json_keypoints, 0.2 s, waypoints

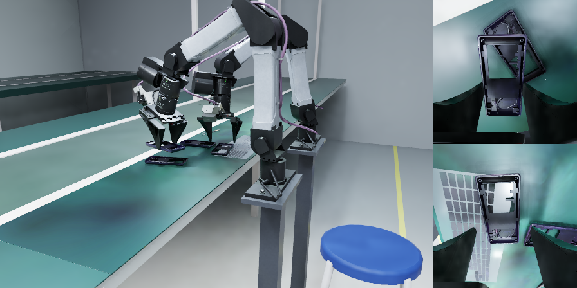R 247 -23 43, -4 24 -97, 99 14 -1, 80. L 331 202 75, 37 -15 -92, -35 -94 1, 54. Camera -227 1099 348, 39 -88 -26, -91 -40 0
{"right": {"points": [252.2, -52.1, 158.9, 197.1, -30.2, 43.1, 296.5, -15.7, 42.2]}, "left": {"points": [286.4, 219.7, 185.0, 318.3, 167.3, 75.4, 344.2, 236.9, 74.8]}}

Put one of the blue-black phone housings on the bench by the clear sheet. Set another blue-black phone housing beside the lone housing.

{"right": {"points": [250.1, -45.4, 159.1, 199.0, -23.7, 43.2, 289.9, -8.9, 42.5]}, "left": {"points": [286.5, 219.7, 185.1, 325.6, 186.6, 75.3, 337.2, 218.1, 75.1]}}
